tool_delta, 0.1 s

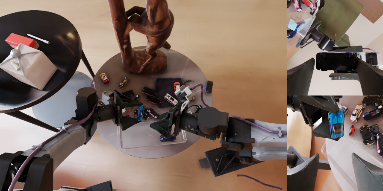R 48 579 179, -85 30 43, 52 55 65, 57. L -21 599 219, 89 31 32, 7 -81 58, 72. Camera 738, 0 90 43, 100 0 0

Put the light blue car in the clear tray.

R506490501505501500501 L477498501501484491459
